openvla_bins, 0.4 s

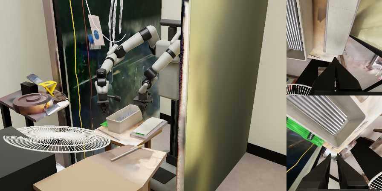R -242 108 1841, 4 94 34, 10 33 -94, 17. L -1 103 1772, 0 94 35, 94 12 -32, 0. Camera 853, 0 -94 -34

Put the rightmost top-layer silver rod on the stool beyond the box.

116 128 126 129 182 147 51 128 128 128 128 128 128 0
